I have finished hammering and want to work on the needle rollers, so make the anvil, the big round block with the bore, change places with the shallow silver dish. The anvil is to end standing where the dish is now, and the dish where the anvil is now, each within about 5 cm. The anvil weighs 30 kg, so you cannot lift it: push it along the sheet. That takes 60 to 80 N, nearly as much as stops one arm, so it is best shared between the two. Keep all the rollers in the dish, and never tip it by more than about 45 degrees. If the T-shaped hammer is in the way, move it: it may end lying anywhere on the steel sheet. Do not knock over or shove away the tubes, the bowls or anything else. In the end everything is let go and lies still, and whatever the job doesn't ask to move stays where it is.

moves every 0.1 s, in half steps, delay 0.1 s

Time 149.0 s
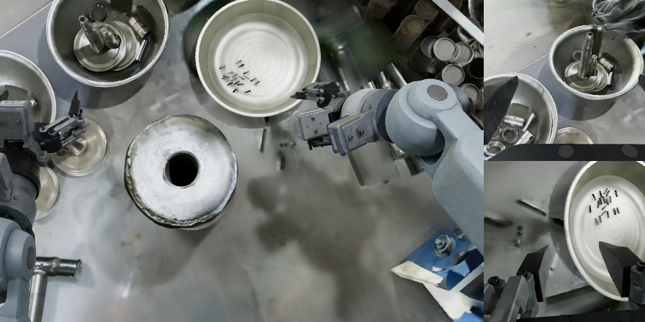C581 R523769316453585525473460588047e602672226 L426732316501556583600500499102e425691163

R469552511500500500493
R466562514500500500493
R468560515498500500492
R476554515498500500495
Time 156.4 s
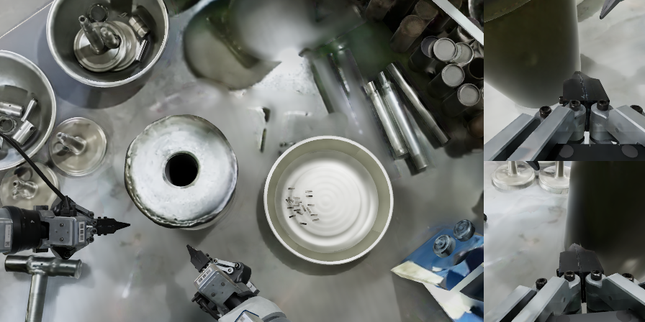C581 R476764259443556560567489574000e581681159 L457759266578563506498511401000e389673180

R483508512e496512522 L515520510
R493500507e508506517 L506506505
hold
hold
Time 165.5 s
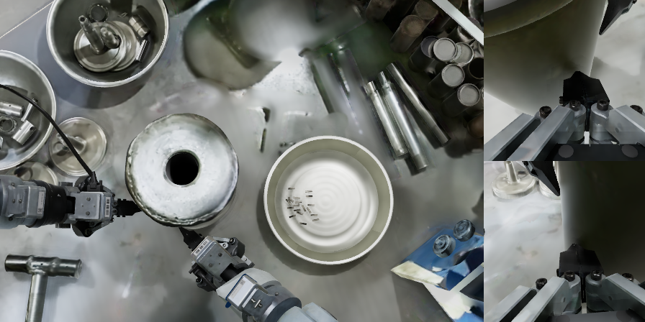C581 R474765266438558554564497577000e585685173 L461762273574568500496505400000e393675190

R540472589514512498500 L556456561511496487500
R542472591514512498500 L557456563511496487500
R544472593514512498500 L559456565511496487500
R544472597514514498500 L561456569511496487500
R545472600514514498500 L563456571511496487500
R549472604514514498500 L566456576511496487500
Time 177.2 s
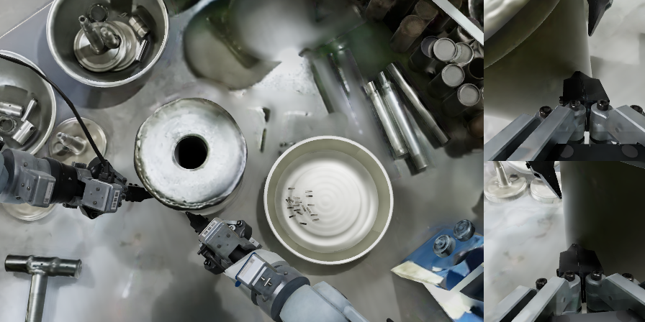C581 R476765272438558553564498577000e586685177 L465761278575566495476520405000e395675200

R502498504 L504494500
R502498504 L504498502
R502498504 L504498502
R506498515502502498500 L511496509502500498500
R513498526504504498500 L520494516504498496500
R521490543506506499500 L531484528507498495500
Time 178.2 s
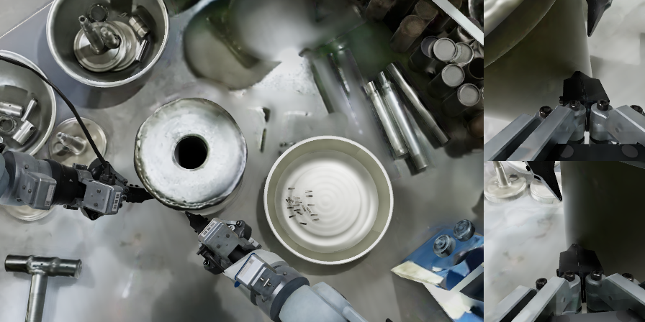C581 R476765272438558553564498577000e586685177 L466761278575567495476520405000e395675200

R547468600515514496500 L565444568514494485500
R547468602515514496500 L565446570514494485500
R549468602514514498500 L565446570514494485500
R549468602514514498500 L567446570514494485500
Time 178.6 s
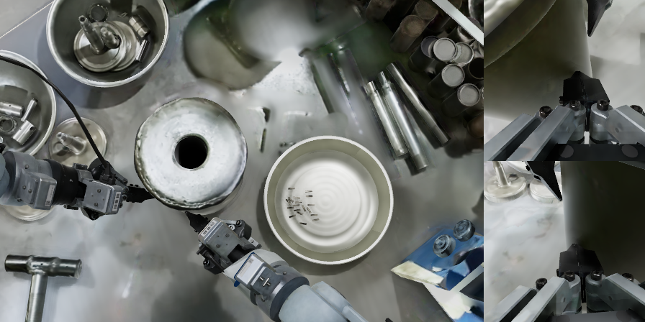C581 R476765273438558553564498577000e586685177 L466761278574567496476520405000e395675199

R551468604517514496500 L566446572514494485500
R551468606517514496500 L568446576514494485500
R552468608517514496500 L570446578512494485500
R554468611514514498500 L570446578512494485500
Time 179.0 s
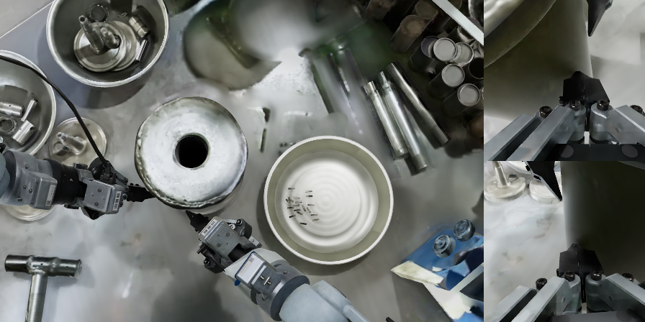C581 R477765273438558553564498577000e586685177 L466761278574567496476521405000e395675199

R554468611514514498500 L572446578512496485500
R556468613515514496500 L572446580514496485500
R500500500500500500500 L500500500500500500500
L500500500
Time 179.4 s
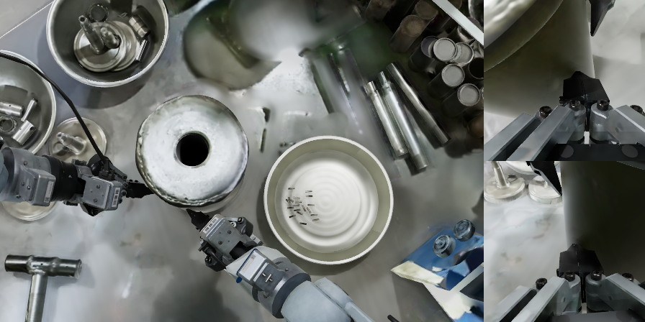C581 R477765274438558552564499577000e586685178 L464761278574567496477521405000e396675200

R502496504 L515498508
R502496504 L509494505
R502498504 L490502497
R502498504 L496502498
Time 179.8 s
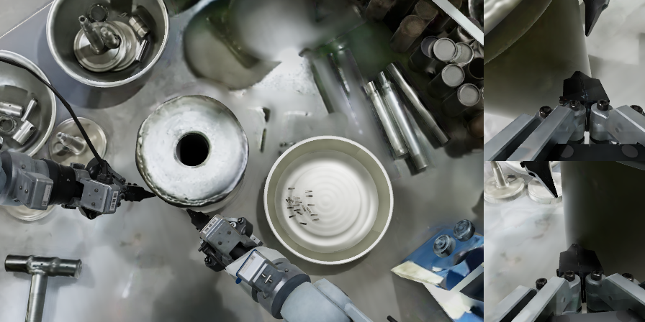C581 R477765274438558553564498577000e586685178 L465760278575566497477521405000e395675199

R502498504 L498502498
R502498504 L498502498
R508498515502502500500 L507500507502498500500
R515498526504504498500 L518498516
R523490545508506499500 L527486525504498496500
R529484562510508497500 L532476536505498492500
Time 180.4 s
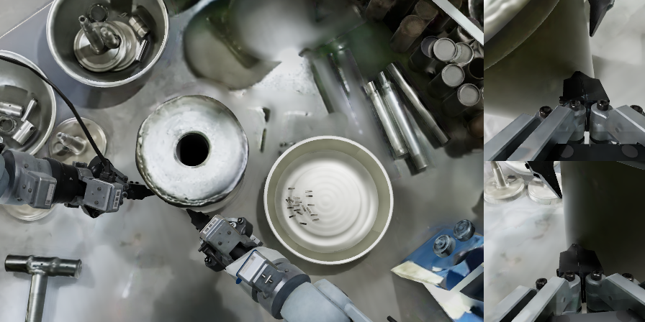C581 R477765274438558553564498577000e586685178 L466761279575567497477522405000e396675199

R538478577511512495500 L539466545507498491500
R544472591515514496500 L548456556511496489500
R548470596515514496500 L552452560511494489500
R551468602517514496500 L555450563513494487500
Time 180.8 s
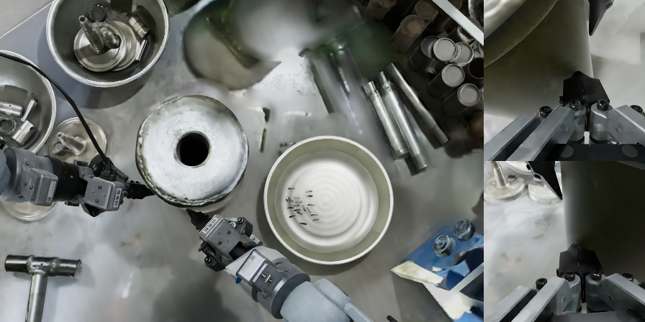C581 R477765274438558553564498577000e586685178 L466761279574567496476521405000e396676200

R549468602517514496500 L555450564513496487500
R551468602517514496500 L555450564511496487500e511500527
R551468604515514496500 L557450565512494485500
R551468604514514498500 L557450565512494485500
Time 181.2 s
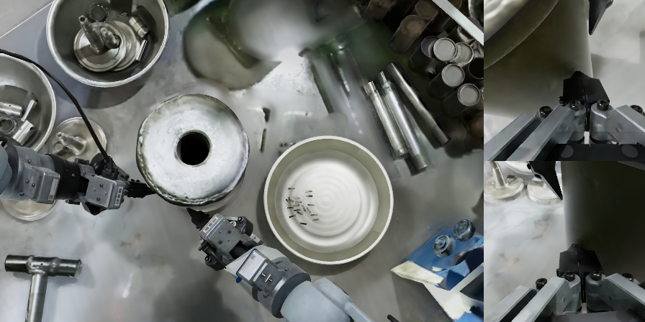C581 R477765274438558553564498577000e586685178 L466761280573568496476520405000e396675201

R553468606514514498500 L557450567514494485500
R553468606517514496500 L559450569513494487500
R500500500500500500500 L500500500500500500500
L500500500
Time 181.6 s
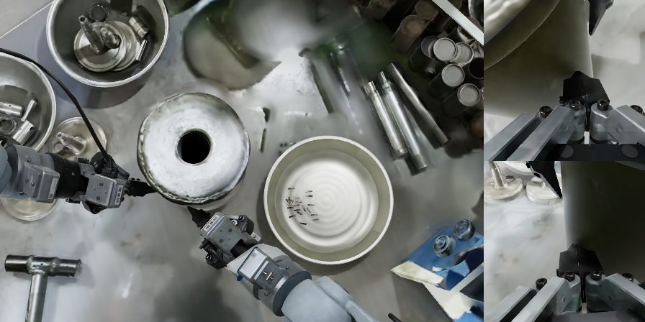C581 R477765275438558553564498577000e586685178 L465761280573568496476520405000e396675201

R507496511 L504498496
R507496511 L491500491
R507496511 L494502495
R507496511
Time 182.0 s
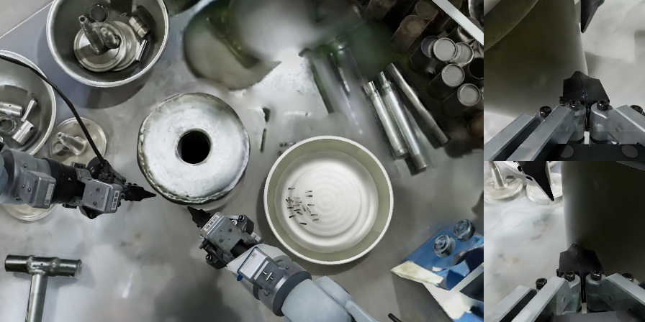C581 R477765275438558553564498577000e586685178 L465761279574567496476520405000e395675200

R507496511
R512496521504504498500 L513498509
R519496532506504499500 L524496519502500498500
R527490549508506499500 L529486529505498494500
R535482566510510497500 L530476536507496493500
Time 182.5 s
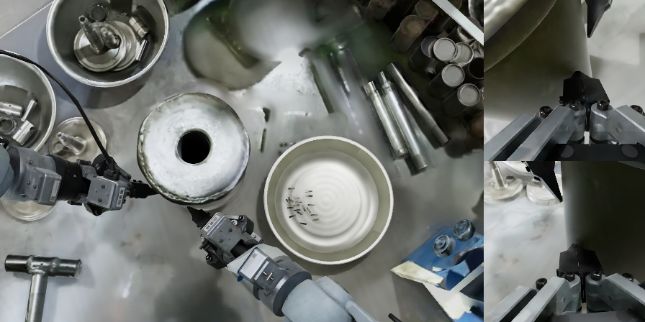C581 R477765275437557553564498577000e586685178 L467761280574567496476521405000e396675201

R541476581511512495500 L539466545509496491500
R550470596515514496500 L548456556511496489500
R551468602515514496500 L552452558511494487500
R555468607517516496500 L555450563511494487500
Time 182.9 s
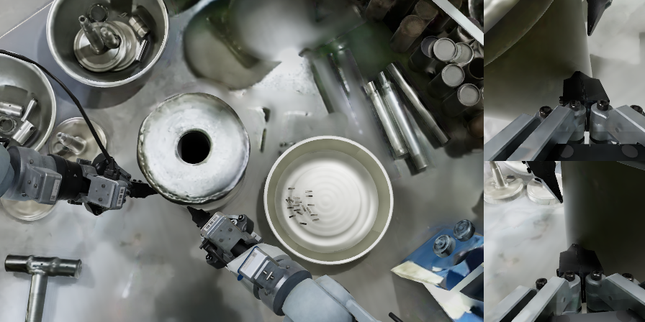C581 R477765275437558552563498577000e586685178 L467762280574567496476520405000e397676201

R554468609517516496500 L555450564511494487500
R556468609517516496500 L557452565511496487500
R556468611515514496500 L557452565512496485500
R500500500500500500500 L500500500500500500500
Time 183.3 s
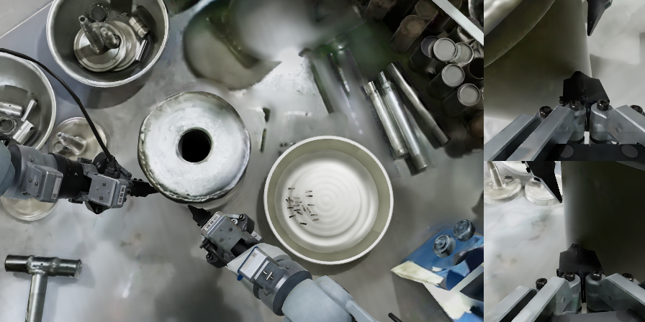C581 R478765275438558553564497577000e586685178 L467761280574567496476520405000e397676201

L500500500500500500500
R500498502 L517488514
L511490507
R502498502 L502494502
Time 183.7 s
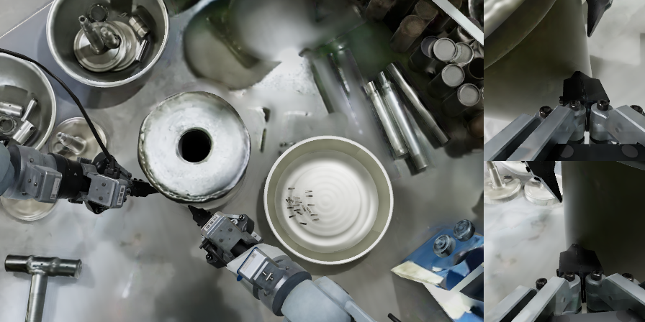C581 R478765275438557554564497577000e586685178 L467761280574567496476521405000e397676201

R502498502 L502496502
R502498502 L502496502
R502498504 L502498502
R502498504
R506498515 L509498509502498498500
R513498528504504498500 L516496516504498496500
R523490549506506499500 L523488525505498494500
R533482568508508497500 L532476536507496491500
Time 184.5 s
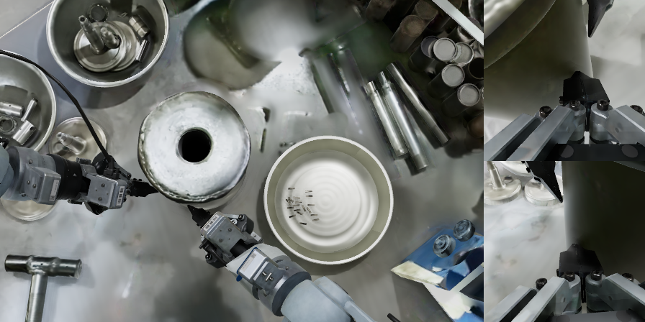C581 R477764275438557554564497577000e586685178 L467761280574567497477521405000e397676200

R541474585510510497500 L539466545509496489500
R549468602512512497500 L546458553511494487500
R554464609515514496500 L550454556511494487500
R556462615515516496500 L554452560513494487500
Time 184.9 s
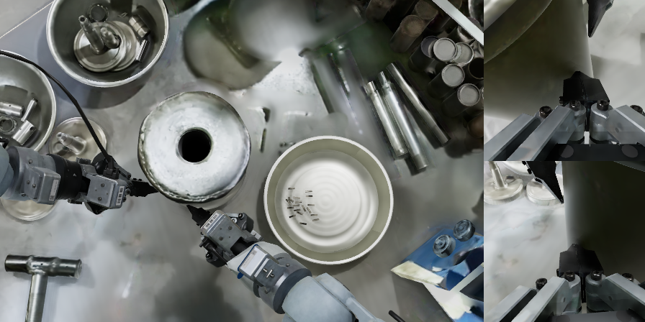C581 R477765275437558552563498577000e586685179 L467762280575566497477522405000e397676201

R558464615517516496500 L554452560513494487500
R558464615516516498500 L554454560511494487500
R557464617516514498500 L554454560511496487500
R500500500500500500500 L500500500500500500500
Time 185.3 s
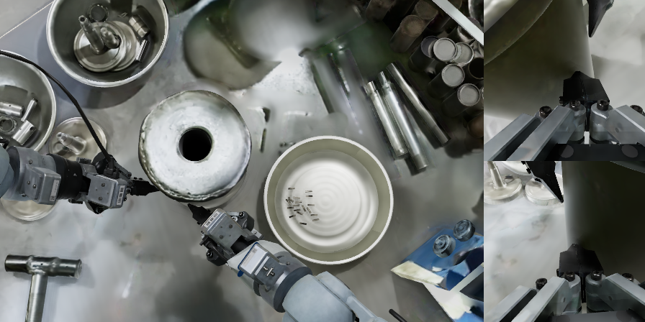C581 R477765276438558552563499577000e586685179 L467761281575566498477522405000e397676200

L500500500
R502496504 L508498505
R502496504 L494502497
R502498504 L494504497
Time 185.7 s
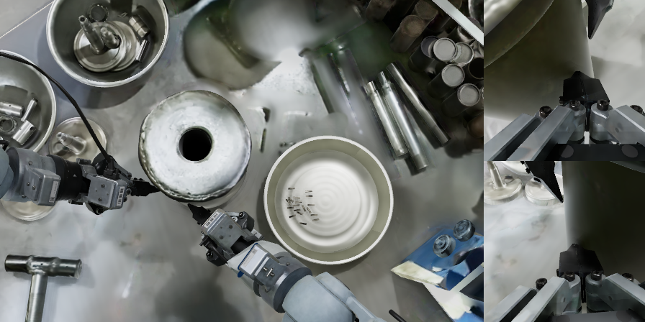C581 R477764276438558553564498577000e586685179 L467761281575566498478523405000e397676200

R502498504 L494504497
R502498504 L494504497
R508498517502502500500 L504502504
R515498530504504500500 L511502511502500498500
R525490549506506499500 L520492520
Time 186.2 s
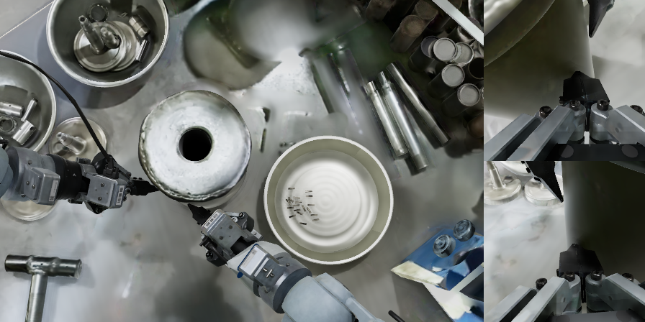C581 R477764276438558553564498577000e586685179 L467761281575566498478523405000e397676200

R536482570508510497500 L529480529505498494500
R545474587513512495500 L536468538507498493500
R553468604515514496500 L543462547509496489500
R556466611517514496500 L547460549509496489500
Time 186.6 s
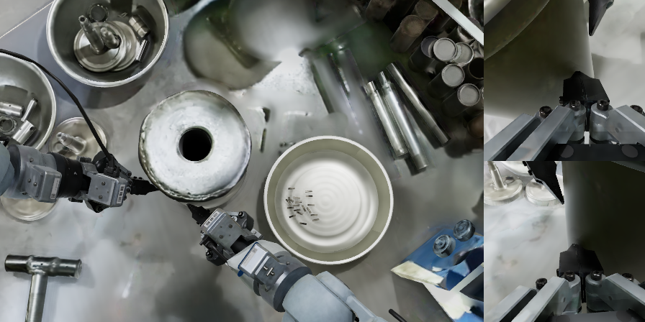C581 R477765276437558552563499577000e586686179 L467762281574567497477522405000e398676201

R559464617517516496500 L548458554511496489500
R561464617517516496500 L548458554511496489500e509498523
R561464619517516496500 L548458554511496489500e509498523
R561464619515514496500 L548458554509494487500
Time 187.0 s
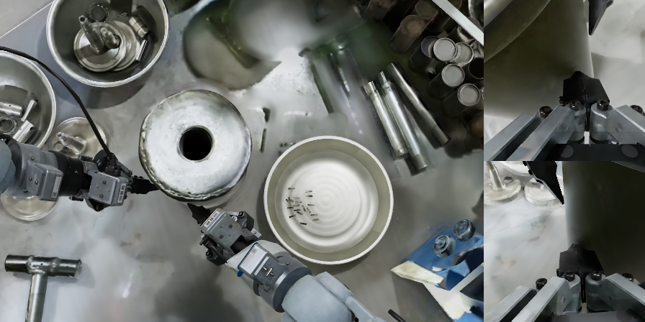C581 R477765276438558553564498577000e586686179 L467762282574567497476522405000e398676202

R561464619515514496500 L550458556509494487500
R563464622517514496500 L550458558509494487500
R563464622516514498500 L552456558511496487500
R563464624516514498500 L554456558511496489500
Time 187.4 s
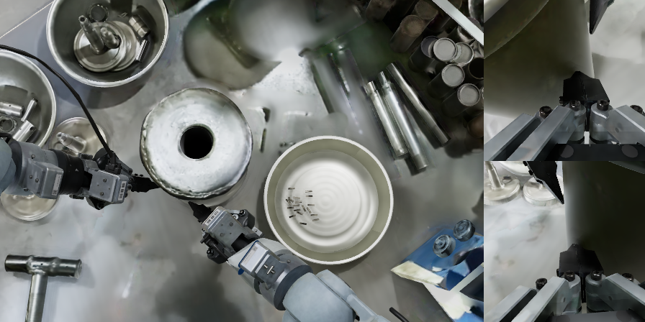C581 R478764277438558553564498577000e586686180 L467762282574567497477521405000e398676203

R500500500500500500500 L500500500500500500500
L500500500500500500500
R502496504 L515492510
R502496504 L511492505
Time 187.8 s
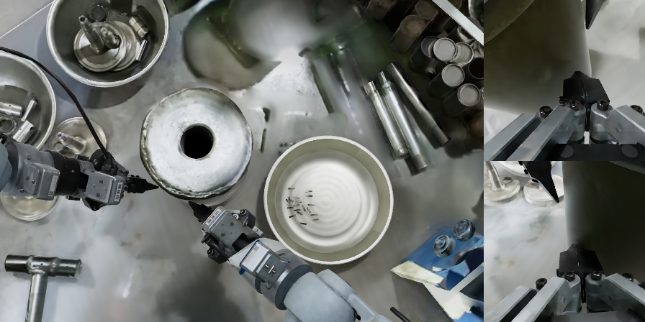C581 R478764277437558553564498577000e587686180 L466762282574567497477522405000e397676202

R502498504 L502496500
R502498504
R502498504
R510498517502502500500 L511496505502500498500
R517498530504504498500 L521494510502498496500
R527490549506506499500 L530486519505498494500
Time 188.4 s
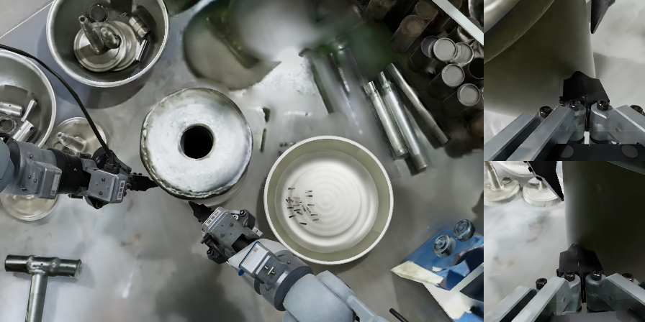C581 R478764277438557553564498577000e586686179 L467761283574567498477522405000e398676202

R536480570508508497500 L537476528507498491500
R545474587510512497500 L544466537507496489500
R555468605515514496500 L553460546509496487500
R558466609517516496500 L557456549509496487500
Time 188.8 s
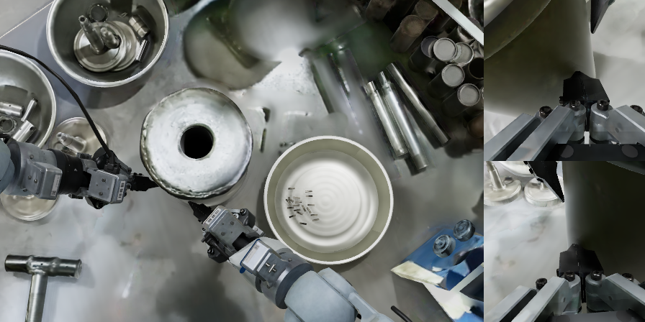C581 R478764277437558552563499578000e587686180 L467762283574567498477523405000e398676202

R561464617517516496500 L559454553512496485500
R561464617517516496500 L561454553512496485500
R561466619517516496500 L559456553509496487500
R561466619515514496500 L558456555509496487500
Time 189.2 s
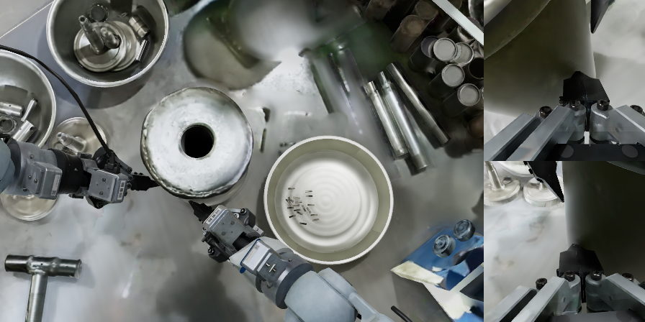C581 R478764277437558552563499577000e587686180 L467762283575567498477523405000e398676202

R500500500500500500500 L500500500500500500500
L500500500
R505496509 L507494507
R507496511 L496498500
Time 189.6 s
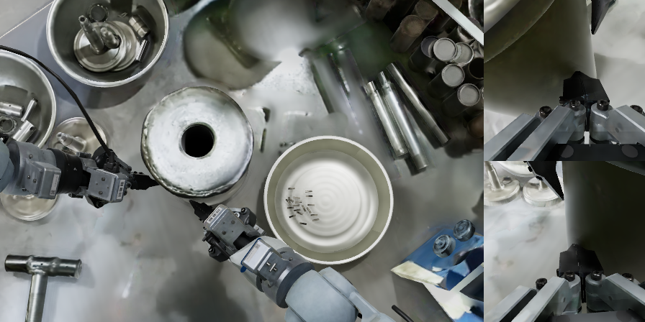C581 R478764277437558552563499577000e587686180 L467761283575566499478523405000e398676202

R507496511
R507496511 L498502498
R507496511 L498502498
R513496524 L508498503
R520498534504504498500 L517494508502500500500
R530490556508508497500 L526484517504500496500
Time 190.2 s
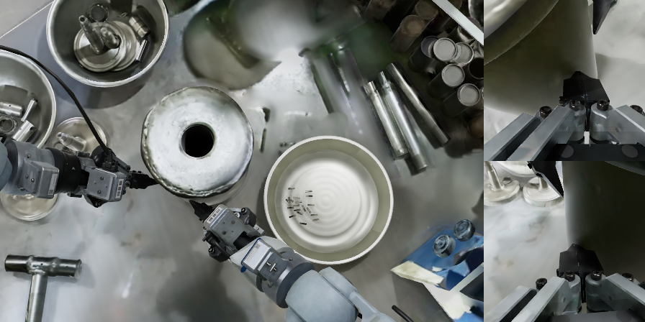C581 R478764277437558552563499577000e587685180 L467761284575566499478524405000e398676202

R540480575510510497500 L535474528505498492500
R548474592513512495500 L542468535505498491500
R558468609515516496500 L550460542507498491500
R562466616517516494500 L553458546509496489500
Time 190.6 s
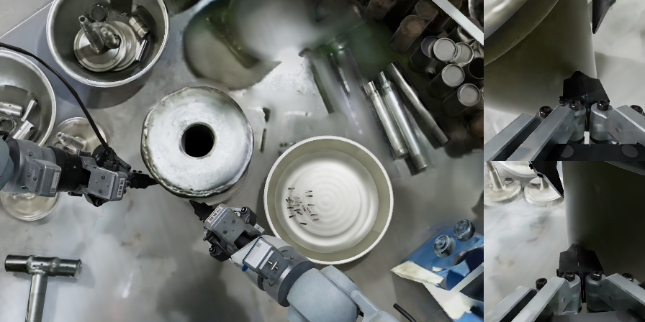C581 R478764277436557552563499578000e587685180 L467761284574567498477522405000e398676202

R565464624517518494500 L557456549511496487500
R565464624517518496500 L557456551511496487500e509498523
R566464626517516496500 L557456551509496487500e511498525
R564466626517514496500 L557456551509498487500
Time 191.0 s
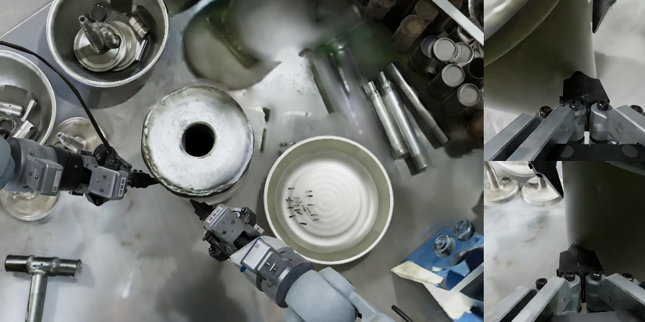C581 R478764277438558553564498577000e587686180 L467761284574568498477522405000e398676203

R564466626515514496500 L557456553509498487500
R564466628515514496500 L557456553509496487500
R564466628515514496500 L556456555509496487500
R566466630515514496500 L558456555511496487500
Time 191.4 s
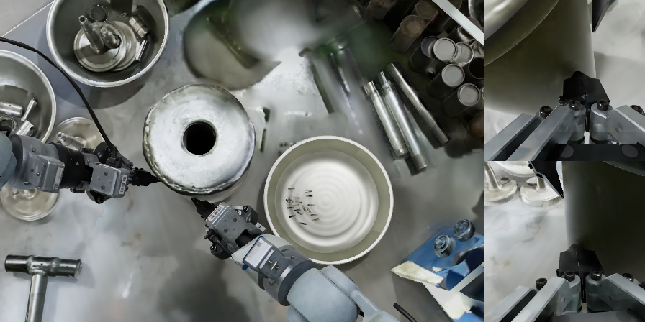C581 R479764278438558553563498577000e587685181 L468761285574567497477522405000e398676204

R568466632514514498500 L560456557511496487500
R568466634514516498500 L560456559511496487500
R569466636515516496500 L562456561509496487500
R569466636517516496500 L561456563509496487500
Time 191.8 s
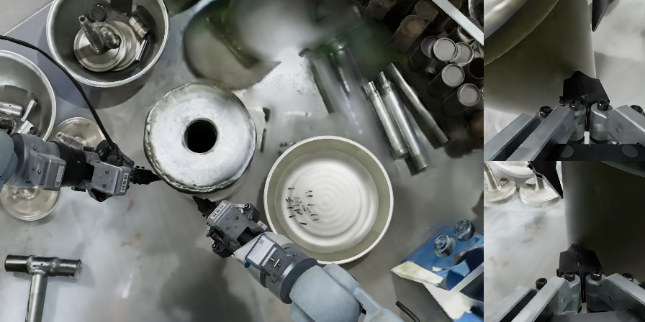C581 R480764279437558552563499577000e588685181 L468761286574567498477522405000e398676205

R571466639517514496500 L563454563511496487500
R500500500500500500500 L500500500500500500500
L500500500500500500500
R500498502 L528486521505498494500
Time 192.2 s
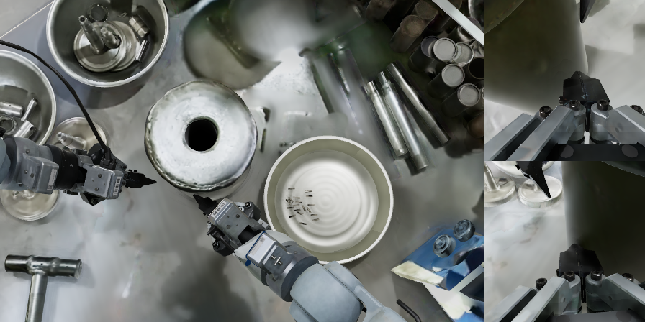C581 R480764279437558552563499577000e588685181 L465762284573568497477521405000e397675204

R502498502 L523484515504500496500
R502498504 L502496502
R502498504 L502498502
R502498504
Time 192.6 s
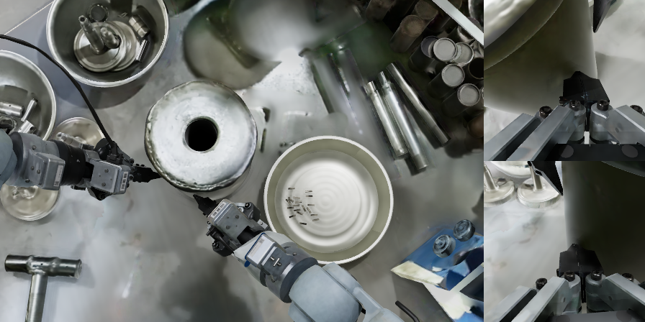C581 R480764279438557553564498577000e587685181 L468760286574567499477523405000e399676204

R502498504
R510498515502502500500 L511498505502500498500
R517498526504504498500 L521496510502498496500
R525490545506506499500 L532486520505498494500
R535482564508508497500 L543474529507498491500
R542476579510512497500 L552464536509496489500
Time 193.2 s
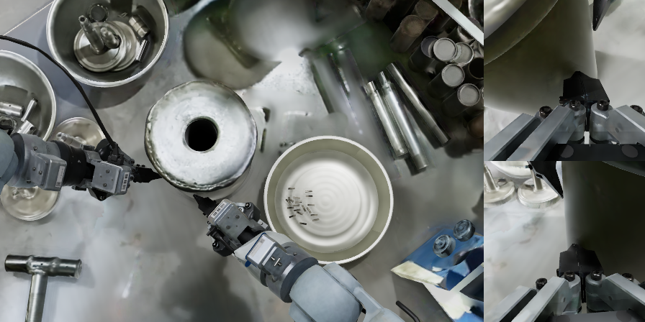C581 R480764279437557553564498577000e587685181 L468761286574568499477523405000e399676204

R550472594515514496500 L562456543509496487500
R553470600515514496500 L565452545512496485500
R557466607517516496500 L569450550512496485500
R557468607517516496500 L569450550512496485500
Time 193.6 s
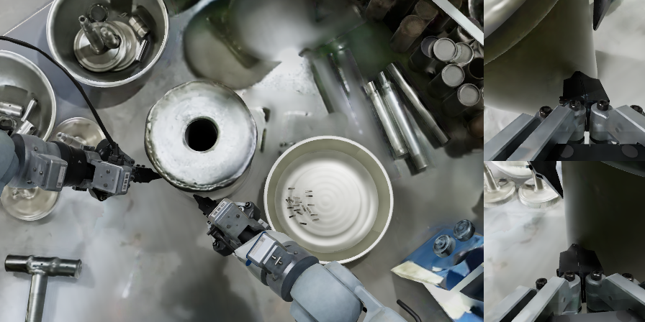C581 R480764279437557552563499577000e588685181 L468761286573568500478523405000e399676204

R556468609515516496500 L571450552512498485500
R558468611515514496500 L569450552512498485500
R558468611515514496500 L571450552510498485500
R558468611515514496500 L570450554510498485500
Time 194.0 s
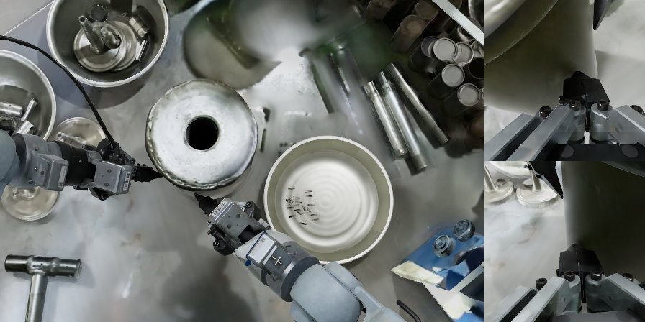C581 R480764280438557553564498577000e588685181 L468761287573568500478523405000e399676204

R558468613515514496500 L572450556512498485500
R560468615515514496500 L572450558512498485500
R561468617515514496500 L574450561512498485500
R561468619515514496500 L576450563510498485500
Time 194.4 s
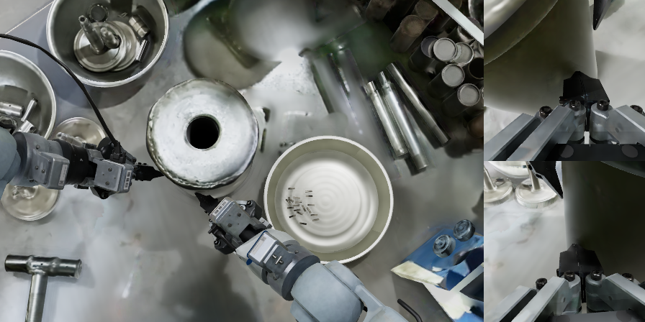C581 R480764280438557553564498577000e588685181 L469761287573568500478523405000e399676204

R565468622514514498500 L577450567510496485500
R564468626514514498500 L579450569512496485500
R564468628515514496500 L579450571512498485500
R500500500500500500500 L500500500500500500500
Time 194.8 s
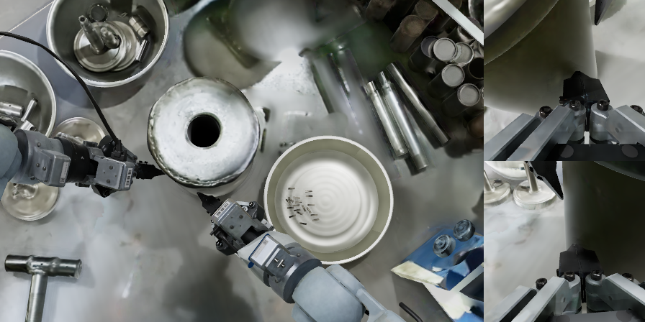C581 R481763281438557554564498577000e588685181 L469761288573568499478523405000e400676205

R500500500500500500500
R507494507504506498500 L502494496
R504496504 L502494496
R504498504 L502496498
